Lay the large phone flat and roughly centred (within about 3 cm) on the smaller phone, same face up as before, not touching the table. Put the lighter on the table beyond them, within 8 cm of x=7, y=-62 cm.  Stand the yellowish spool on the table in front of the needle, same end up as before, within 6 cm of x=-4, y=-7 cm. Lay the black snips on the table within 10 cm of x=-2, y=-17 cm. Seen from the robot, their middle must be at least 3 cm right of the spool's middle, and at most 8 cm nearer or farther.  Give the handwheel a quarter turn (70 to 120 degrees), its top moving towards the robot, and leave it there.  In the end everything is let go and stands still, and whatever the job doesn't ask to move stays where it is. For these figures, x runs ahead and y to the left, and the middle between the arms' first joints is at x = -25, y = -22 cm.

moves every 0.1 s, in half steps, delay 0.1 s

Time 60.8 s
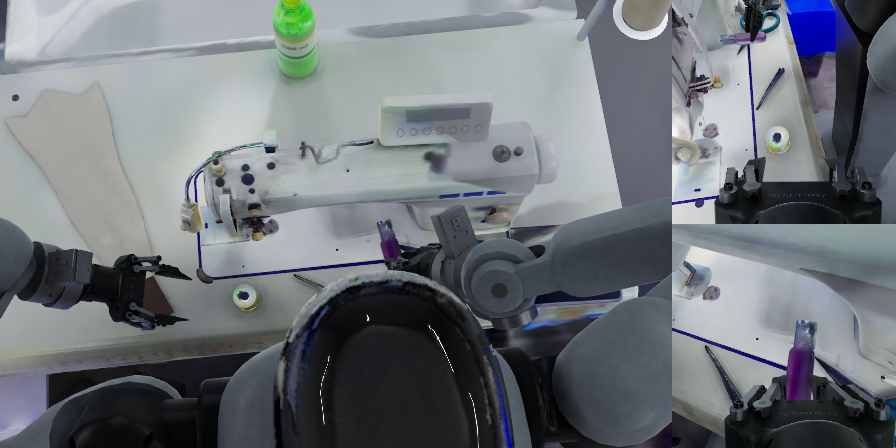C576 R523803308463589527586521547025e633700303 L448790290567575497496500400059e372701212

R533502490504468498490
R524500497503480497490
R527502497504484496490
R525500490504478498490
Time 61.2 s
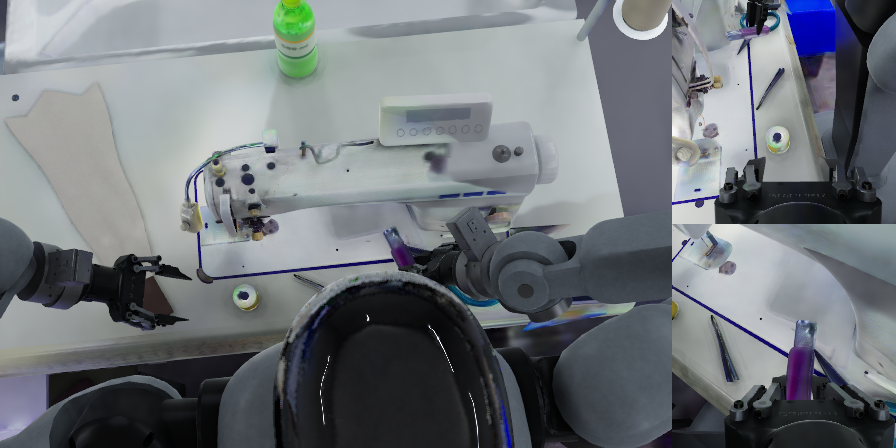C576 R528803306459588522575519564025e640694293 L448790290567575497496500400059e372701212

R532502489503478497490
R534500493503482494490
R531500493503484494490
R528498490503484497490
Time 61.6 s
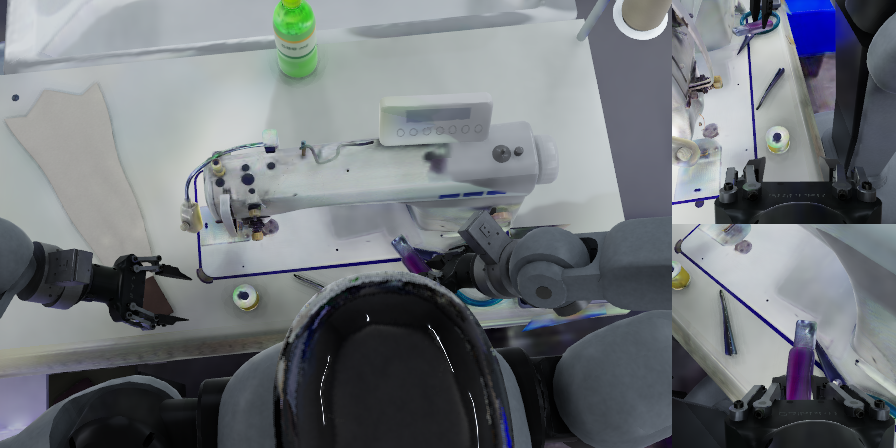C576 R533803304458589517564516575025e644691285 L448790290567575497496500400059e372701212

R529498489501484496490
R522500493501490496490
R520498496503492497490
R525498490501490496490
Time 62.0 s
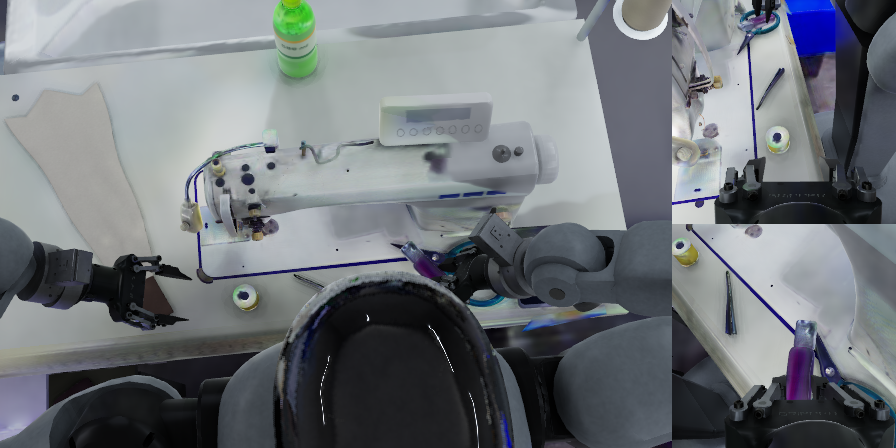C576 R538802302458590514556514582025e646689278 L448790290567575497496500400059e372701212

R531498490501492496490
R529498491501492496490
R528498490500490494490
R529496491501490496490
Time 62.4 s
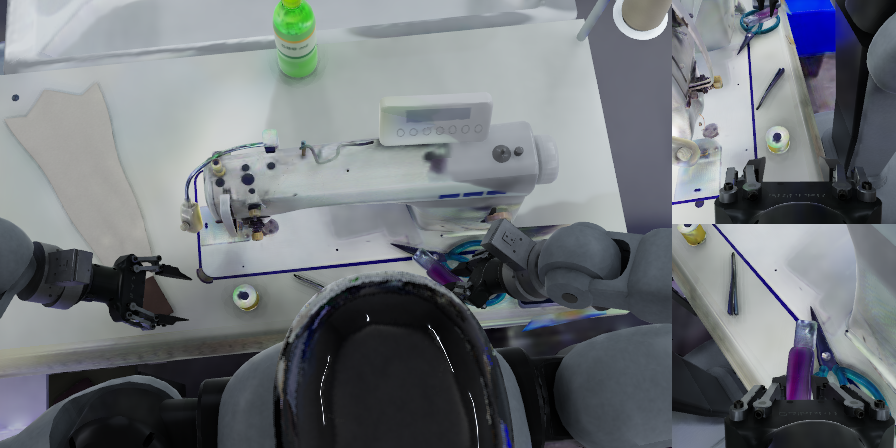C576 R543802299460591511550511586025e649688269 L448790290567575497496500400059e372701212

R525496493500494497490
R525498496500496497490
R528498499501496496490
R531498498500498494490
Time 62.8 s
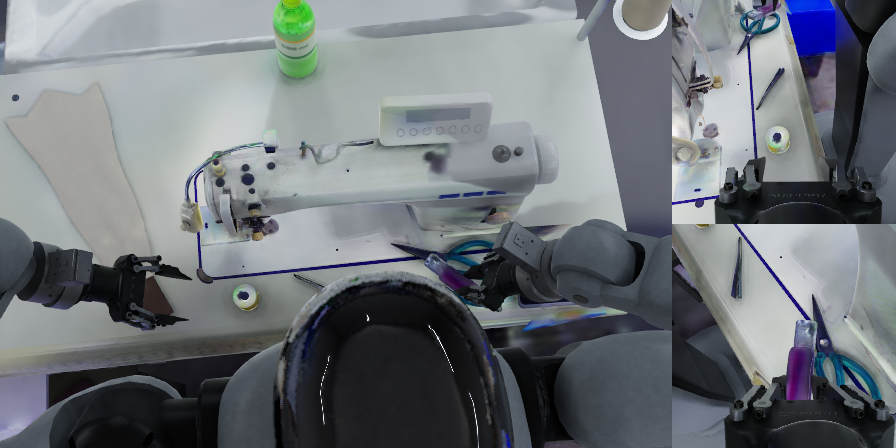C576 R548801298462592509545510588025e650688260 L448790290567575497496500400059e372701212

R531498498501496496490
R530496500501496496490
R531498498501498496490
R534500498500496494490
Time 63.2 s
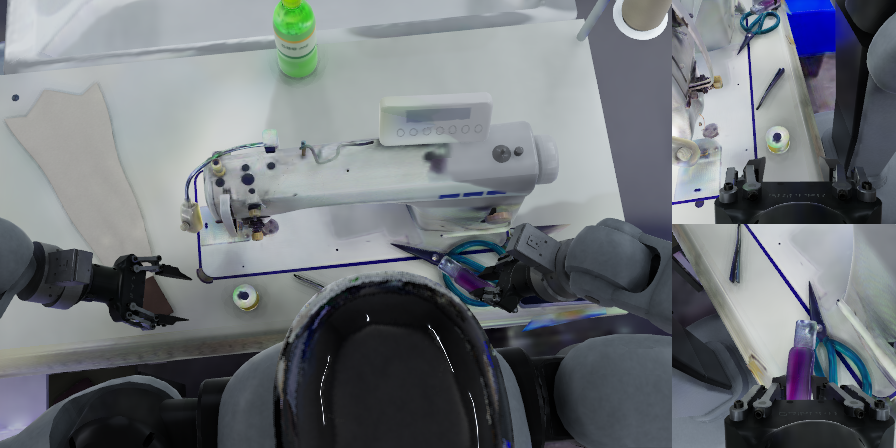C576 R554800297464593509543508590025e650688251 L448790290567575497496500400059e372701212

R531500496
R533500503500500494490
R534500501
R536500503500500494490
